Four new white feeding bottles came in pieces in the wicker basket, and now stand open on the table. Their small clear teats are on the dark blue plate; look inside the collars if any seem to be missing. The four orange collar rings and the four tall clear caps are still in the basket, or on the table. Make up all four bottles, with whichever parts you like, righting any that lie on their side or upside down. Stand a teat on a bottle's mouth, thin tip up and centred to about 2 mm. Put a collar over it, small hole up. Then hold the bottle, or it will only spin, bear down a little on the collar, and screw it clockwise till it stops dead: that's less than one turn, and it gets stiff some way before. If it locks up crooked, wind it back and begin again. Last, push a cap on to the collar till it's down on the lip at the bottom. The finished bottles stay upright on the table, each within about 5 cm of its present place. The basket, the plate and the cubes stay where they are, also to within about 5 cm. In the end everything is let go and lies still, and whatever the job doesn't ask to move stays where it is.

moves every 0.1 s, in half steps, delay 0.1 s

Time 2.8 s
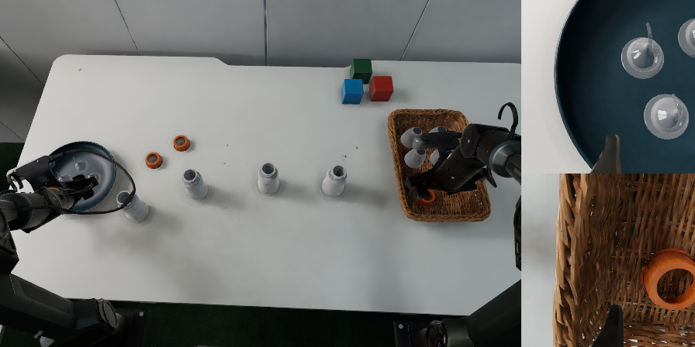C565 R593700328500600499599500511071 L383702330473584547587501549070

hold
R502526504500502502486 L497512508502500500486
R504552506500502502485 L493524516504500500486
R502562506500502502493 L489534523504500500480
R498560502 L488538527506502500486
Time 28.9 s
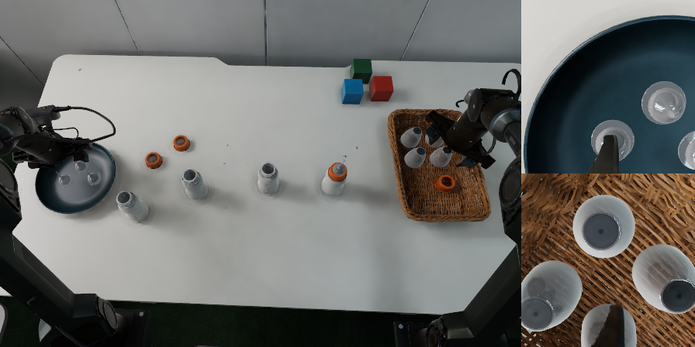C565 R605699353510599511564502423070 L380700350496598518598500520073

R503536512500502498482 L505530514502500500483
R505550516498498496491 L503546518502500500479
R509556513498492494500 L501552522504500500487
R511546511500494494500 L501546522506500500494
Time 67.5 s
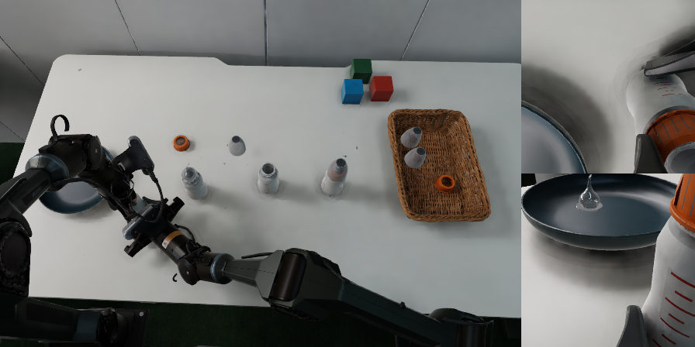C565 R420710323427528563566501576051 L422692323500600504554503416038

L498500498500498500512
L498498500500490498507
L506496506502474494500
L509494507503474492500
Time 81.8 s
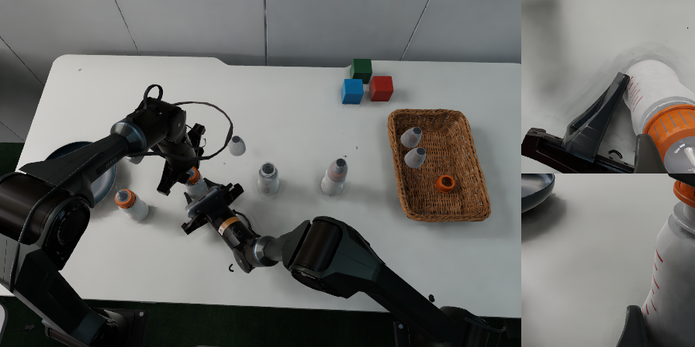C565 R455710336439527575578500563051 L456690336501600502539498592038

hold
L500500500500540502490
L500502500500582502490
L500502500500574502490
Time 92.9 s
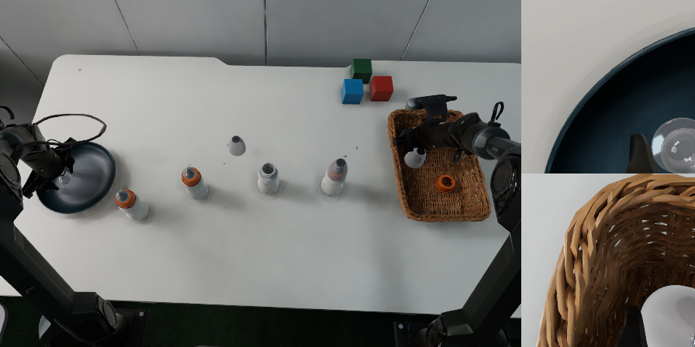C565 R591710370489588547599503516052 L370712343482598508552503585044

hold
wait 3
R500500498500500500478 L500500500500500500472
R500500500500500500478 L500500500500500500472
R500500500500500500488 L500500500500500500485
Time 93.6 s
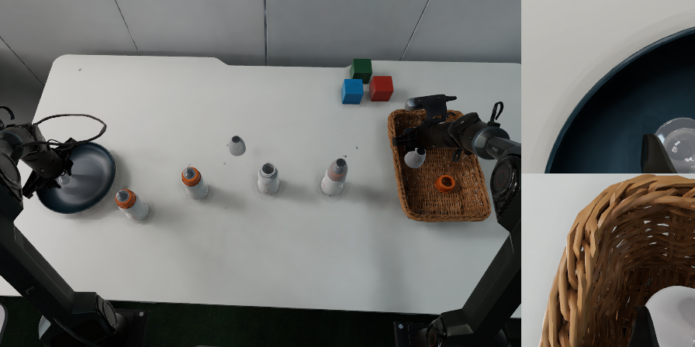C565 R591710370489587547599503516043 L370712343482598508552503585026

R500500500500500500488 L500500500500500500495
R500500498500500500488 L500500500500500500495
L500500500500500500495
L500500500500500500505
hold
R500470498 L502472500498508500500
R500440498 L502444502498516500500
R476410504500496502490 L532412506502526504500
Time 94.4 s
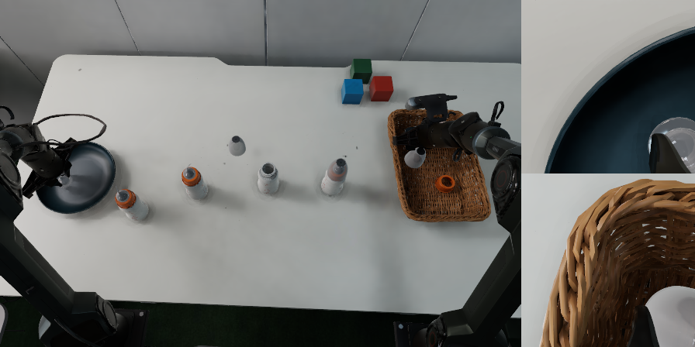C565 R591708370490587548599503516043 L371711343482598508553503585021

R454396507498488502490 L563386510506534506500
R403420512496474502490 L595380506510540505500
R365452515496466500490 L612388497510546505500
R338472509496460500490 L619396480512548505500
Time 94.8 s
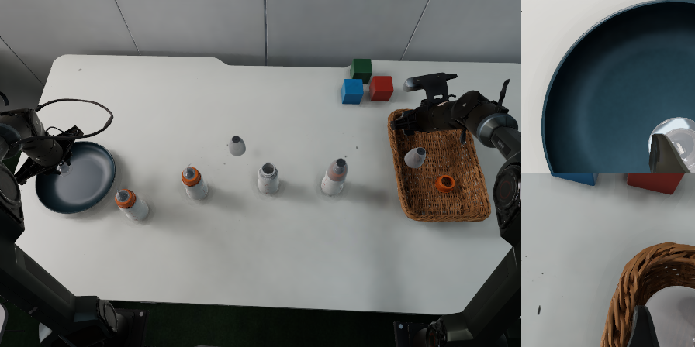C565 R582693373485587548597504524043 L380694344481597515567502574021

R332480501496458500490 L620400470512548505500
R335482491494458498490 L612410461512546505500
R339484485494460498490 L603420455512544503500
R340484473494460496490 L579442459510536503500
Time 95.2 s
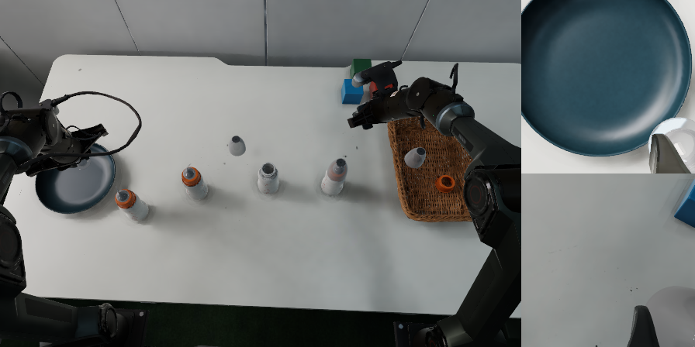C565 R553688374474586543588504547043 L399678340484595526584499554021

R341484464494460496490 L560458466508528501500
R343482454496462496490 L535476480504518502500
R346482446496462496490 L517488489502510502500
R352480438496462496490 L508494495
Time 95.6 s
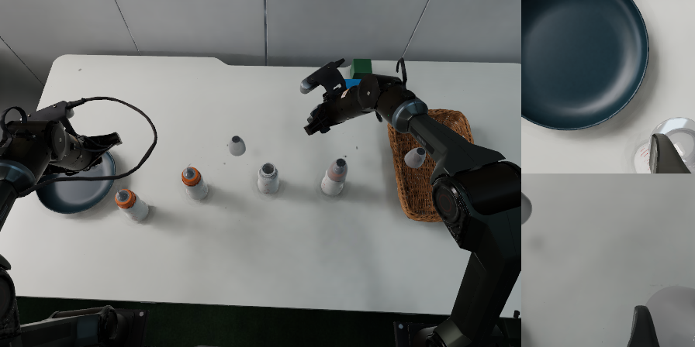C565 R525684369465587535575503566043 L408671335487594532591498542021

R355480431498462494490 L504494498
R360482421498462494490 L502494498
R364482413497464492490 L502494498
R369480404497464492490 L502494498
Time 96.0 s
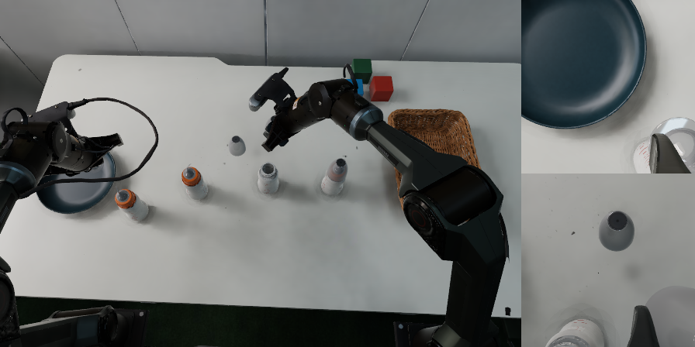C565 R499680358459587527558502581043 L409671335487594533591498541021

R375480400499464492490
R387480399499466492490
R399482398499470492490
R426488419500478494490
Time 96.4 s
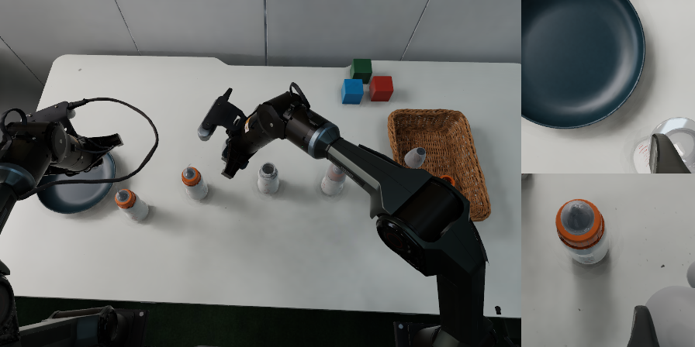C565 R477676341456588518539501592043 L409671335487594533592498540021

R450494439500484494490
R478500469500492494490
R497502490
R506504500
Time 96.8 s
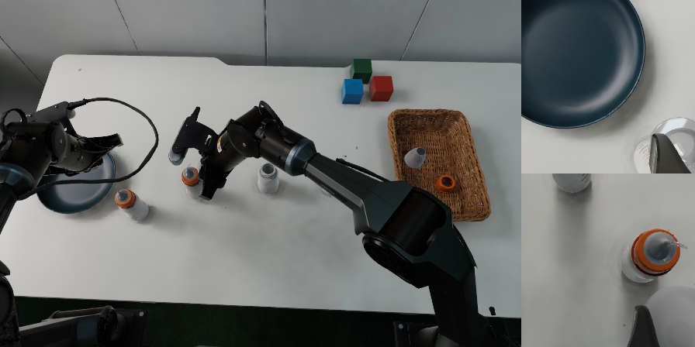C565 R468674331455588514530500595043 L409671335487594533592498540021

R506504502
R506504502
R506504500
R506504500
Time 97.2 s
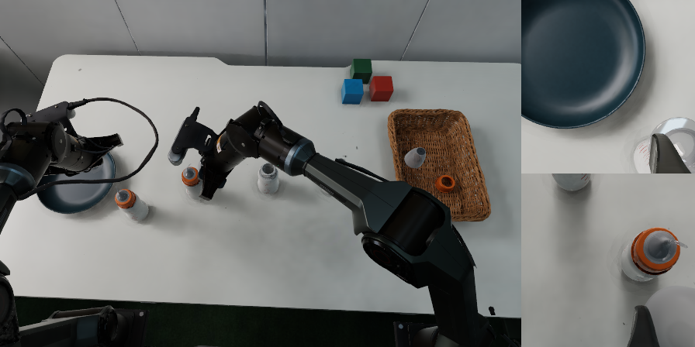C565 R468674331456589514530500595043 L409671335487594533592498540021

R504502500
hold
hold
hold
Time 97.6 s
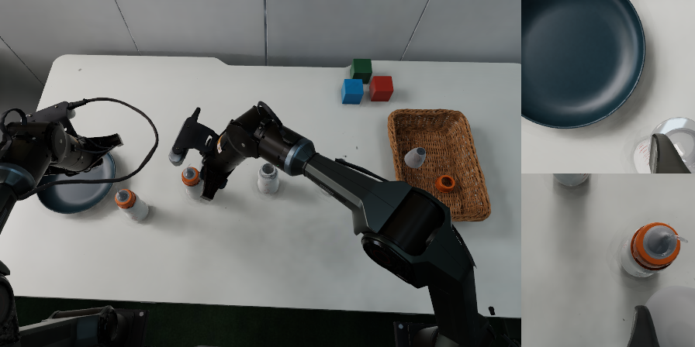C565 R469675331457589514530500595043 L409671335487594533592498540021

hold
R482500505500498502490
R465500510
R441500516502496504490
R427500517502494506490
R437520514502494502490
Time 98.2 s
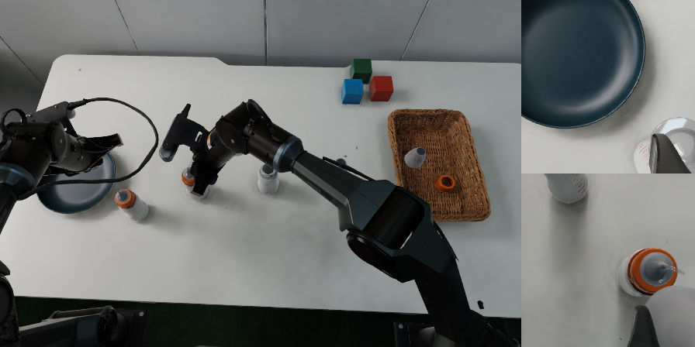C565 R462675334456588514529499596043 L409671335487594533592498540021

R454540509
R476556506498498496490
R490558505496498494490
R496536502
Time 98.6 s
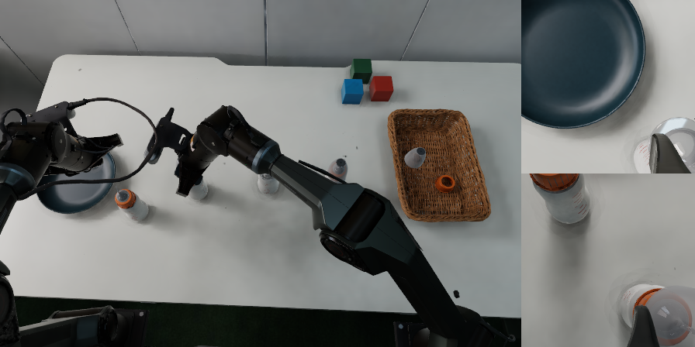C565 R455682336456589513527499596043 L409671335487594533592498540021

R500514502
R500508504
R500512504
R502520506
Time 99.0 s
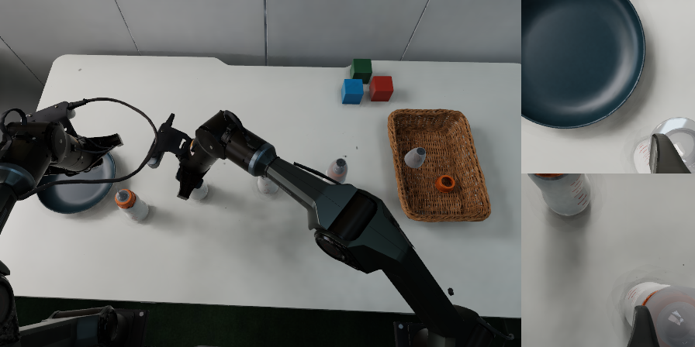C565 R454686335457590512527500596043 L409671335487594533592498540021

R502528506
R501520508
R499508508
R502506504
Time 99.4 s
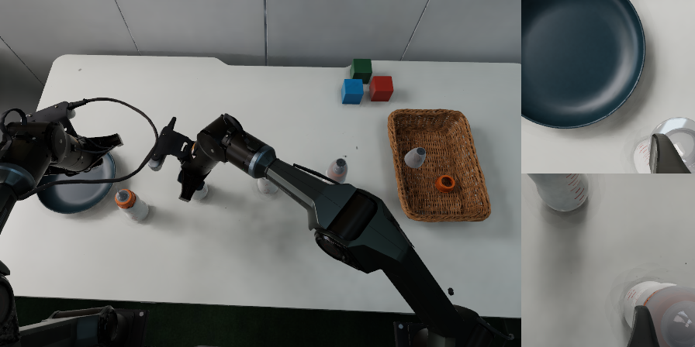C565 R455689336457590512527499596043 L409671335487594533592498540021

R502506504
R502506504
R502506504
R500506502
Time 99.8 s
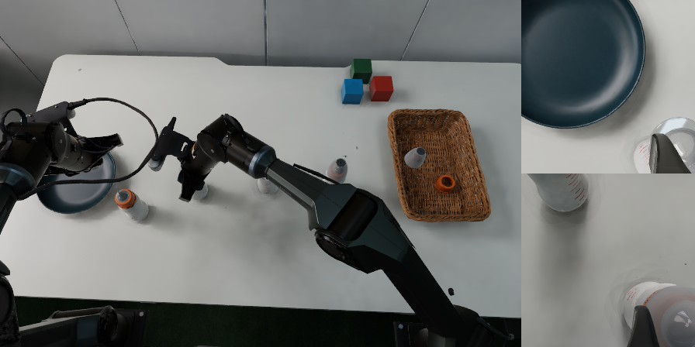C565 R455689336457589513527499596043 L409671335487594533592498540021

R500506500
R500504500
R502504500
R502504498
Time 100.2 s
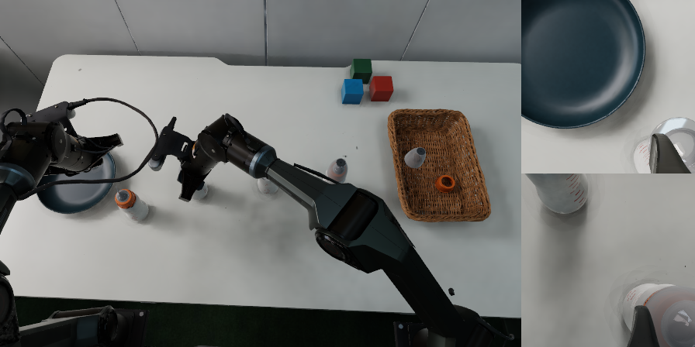C565 R454689336456589513526499596043 L409671335487594533592498540021

R502504498
hold
hold
hold
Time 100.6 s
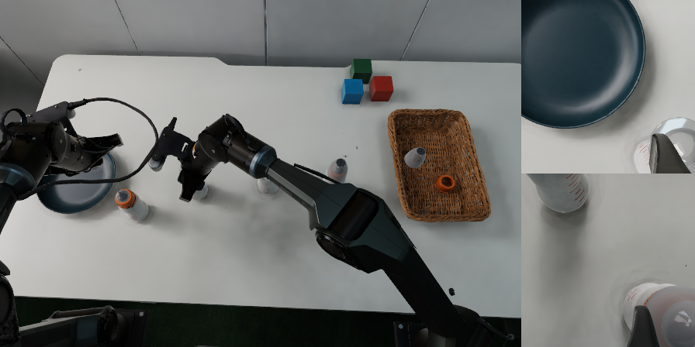C565 R454689336456589513526499596043 L409671335487594533592498540021

R506514498498500496490
R512526495498500494490
R517540491495498490490
R521548489495498488490
R527558484493498484490
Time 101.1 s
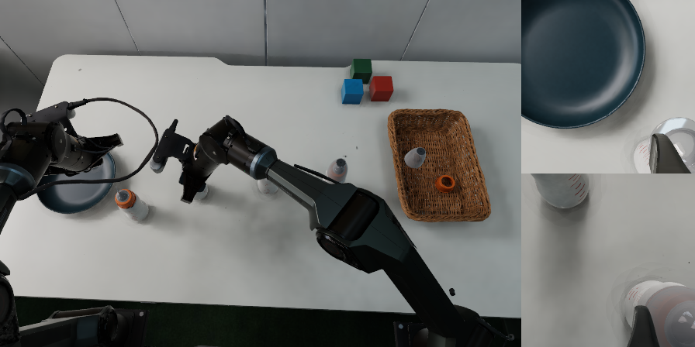C565 R455691335457589512526499596043 L409671335487594533592498540021

R531572482491498481490
R535582478489498479490
R538590475486498477490
R537588478486496477490
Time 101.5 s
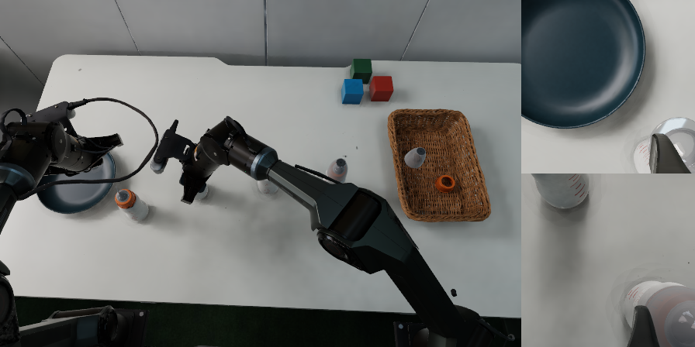C565 R455691335456589513526499596043 L409671335487594533592498540021

R537584480486496477490
R537584480486498477490
R537588478486498477490
R537586478486496477490
R537586478486496477490
R537586478486498477490
R537586478486498477490
R517532489493500490490
R498476500500502506490
R500486500500502502519
R504494498498502500519
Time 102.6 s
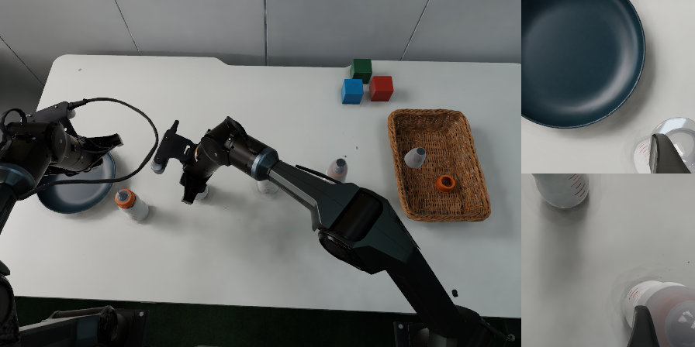C565 R455691335456589513527499596046 L409671335487594533592498540021

R502492498498500500513
R500490500
R498486500
R498486500
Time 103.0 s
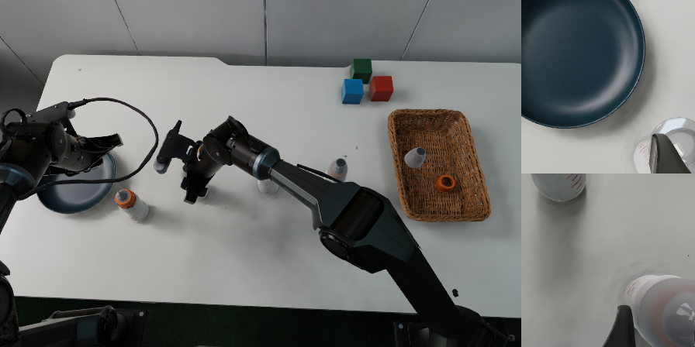C565 R457692335457590512527500596061 L409671335487594533592498540021

R496486500
R496488500
R504464500502500500508
R514442497502500498508
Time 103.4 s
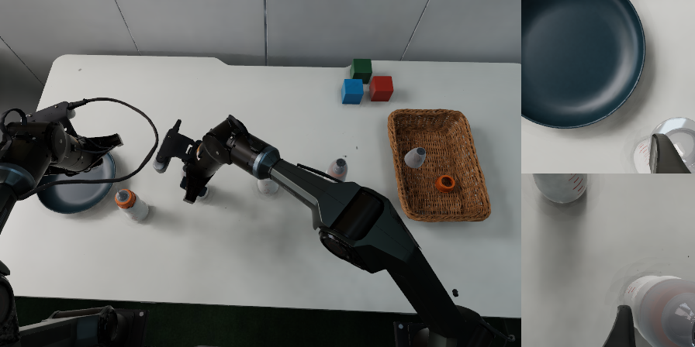C565 R456691335457589512527500596063 L409671335487594533592498540021

R553434511498508494500 L527502510496518502500
R586436526493518490500 L552502523494534502500
R623468542489530487500 L594504534492554505500
R648502552485540483500 L625506540490562503500
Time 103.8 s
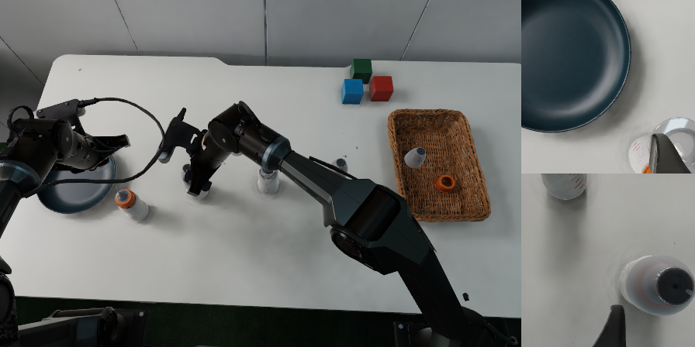C565 R463680336459591511531502595069 L414670337490594533596500529021

R660522548485544483500 L646510532488566503500
R661526539483546483500 L654512524488568503500
R659520536485548485500 L655514510488568503500
R657516536489548489500 L656516500488566503500
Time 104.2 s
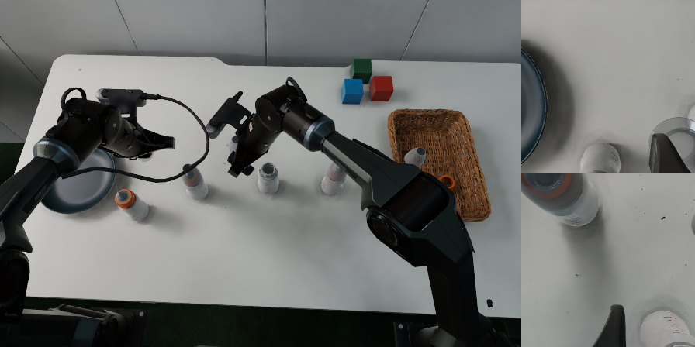C565 R493683344472596510557508582069 L441672342502596529599503486021

R655516536489550491500 L656518490490564505500
R655516538491552491500 L655522482490564505500
R655516540493554492500 L653526476490562505500
R657516540495556492500 L652530472490560505500
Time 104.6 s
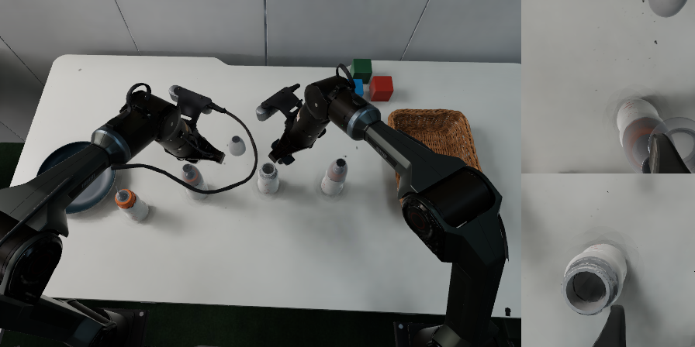C565 R515685348479597509576510565069 L464674340508597523589503454021

R657516536495556492500 L640536473490554505500
R658514532495558492500 L631538473492548505500
R660514523498558494500 L599534477494536504500
R659514515498558494500 L573528481494526504500
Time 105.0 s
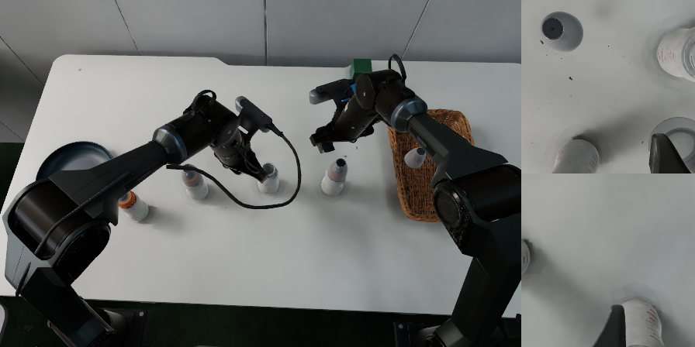C565 R541688354486599510593510536069 L488680336511598515571503429021

R661514503498558494500 L539518489496514502500
R660514495496560494500 L518510497496506500500
R659514483496560494500 L506506500
R659512475495562492500 L504504502
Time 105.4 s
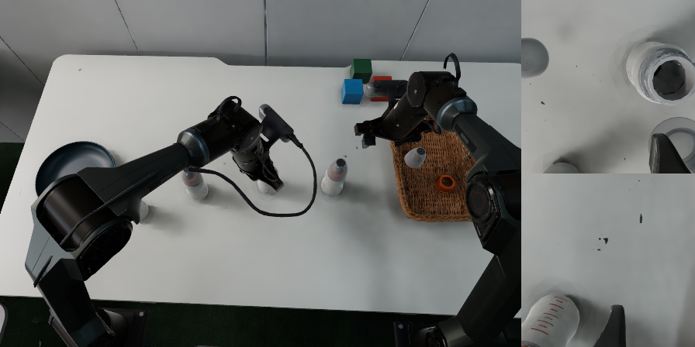C565 R567690354492599510600508503069 L494682334511598513564503423021

R656516462495562492500 L502504502
R653520450493562492500 L502506502
R636530441492556495500 L500506500
R620538436488552495500 L500502502
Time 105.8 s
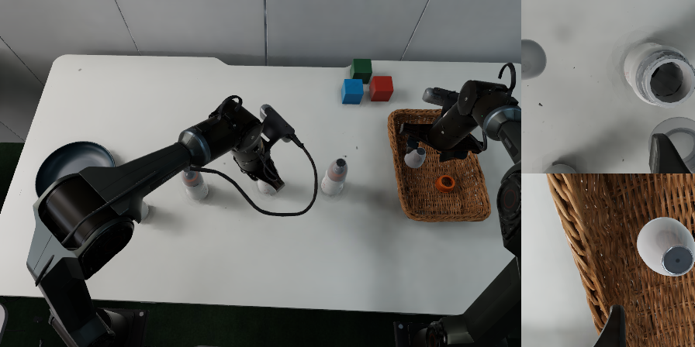C565 R592692347498600507594505467069 L495682334512599512564502423021

R584538444488538497500
R557538456490526499500
R530530474492512499500
R513520485496504498500
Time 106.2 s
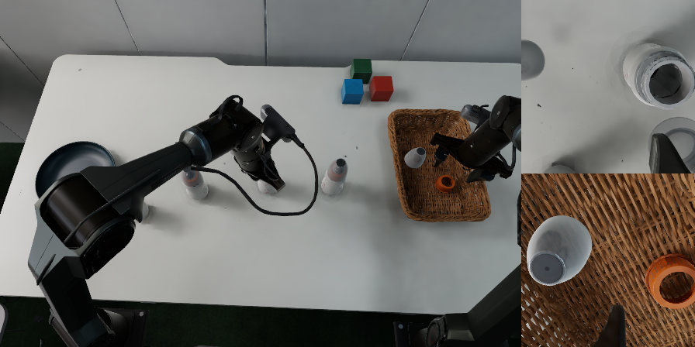C565 R606697339499600501585502447069 L495682334512599512564502423021

R506512494
R506510496
R506508496
R506508496
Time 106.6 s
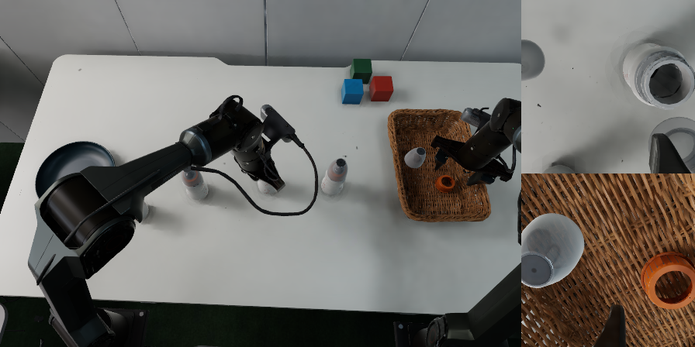C565 R606698338499600500585501447069 L495682334512599512564502423021

R504508496
R504506498
R502504498
hold
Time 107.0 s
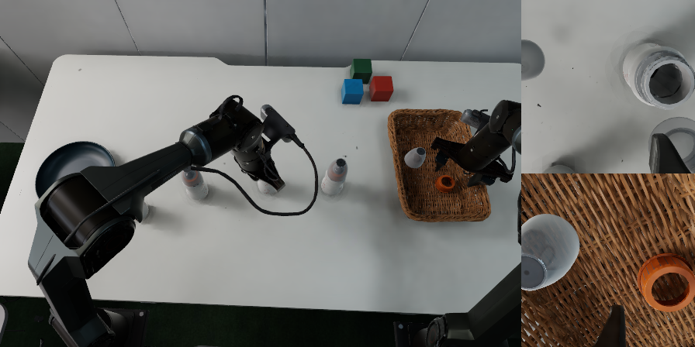C565 R607699338500600500585500447069 L495682334512599512564502423021

hold
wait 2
R498518500500500498487 L517504517
R498536502500500498487 L536508534502500502500
R498550502500500498493 L536518534
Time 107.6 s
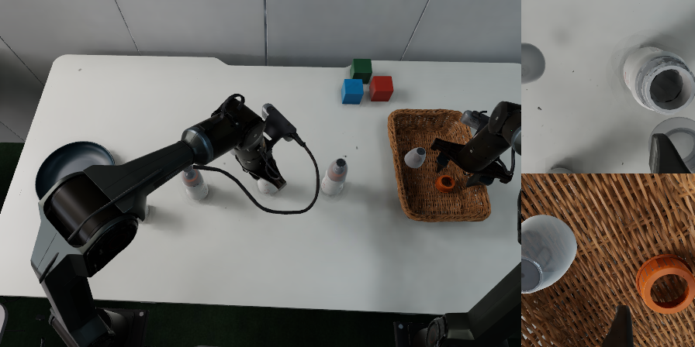C565 R607700338500600500585500447060 L497683336512599512564502423021

R496554502 L528526526502498500500
R496544502 L515520511
R498536502 L508510505
R498520504 L508500503
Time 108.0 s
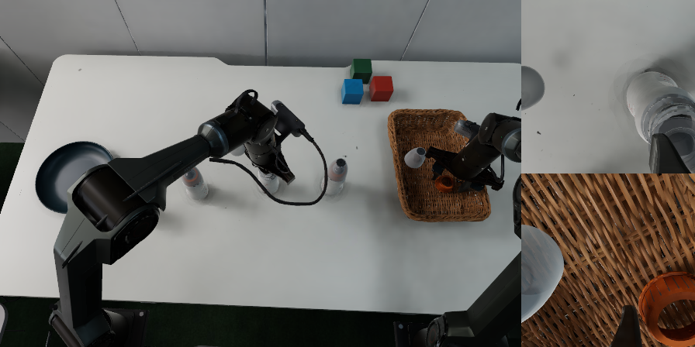C565 R607709337501600499584499446056 L500687339511599511564502423021

R498510504 L506496506
R496502502 L506496504
R496500502 L506496504
R496500502 L506498504
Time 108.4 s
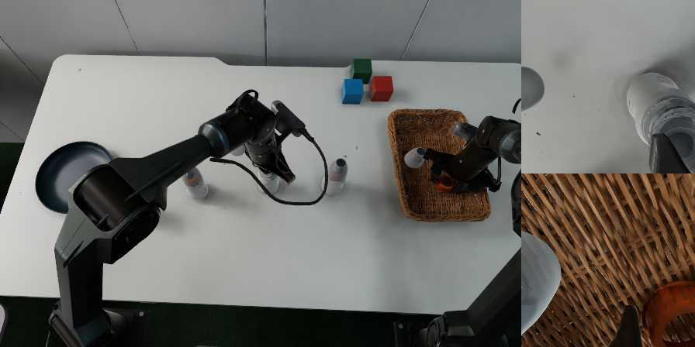C565 R607711337501600500584499446056 L500687340511599511564502424021

L504498502
hold
hold
hold
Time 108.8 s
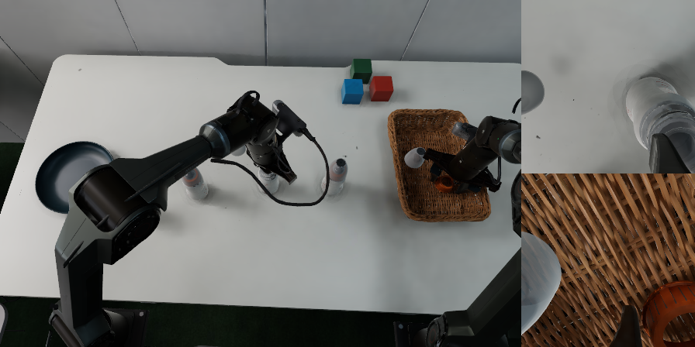C565 R607711338501600500584499446056 L501687340511599512565502424021

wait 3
R500500500500500498476 L500502498500502500500
R500500500500500498476 L502506496500504502500
R500500500500500500489 L502504496
R500500500500500500494 L500504496
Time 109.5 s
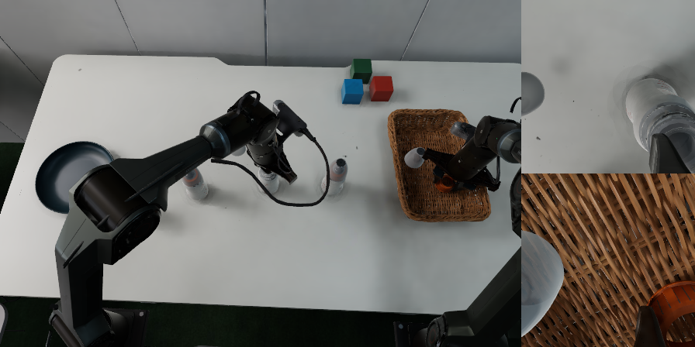C565 R607711338502600500584498447039 L501687340512598513564502423021

R500470498500500500494 L498504498
R500440498500502502495 L498504498
R486408507502486500505 L498504498500502500529
R471388514502470500500 L496504498500502500529
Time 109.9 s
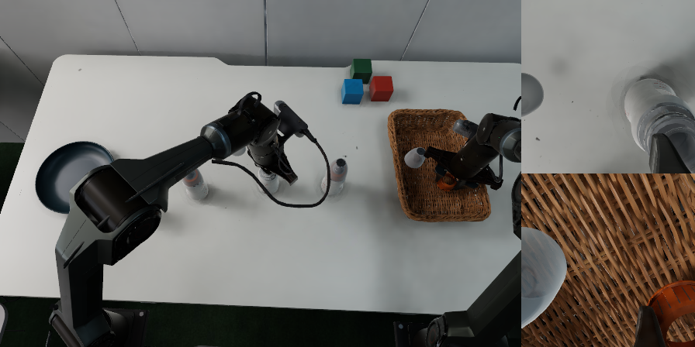C565 R607706338502600500585498447038 L501687340512598513564503423027

R443404524502442500500 L496504498500502502517
R424428527504420498500 L496504498
R412448526504408498500 L496474496498502500509
R408454526504404496500 L494444494498502500509
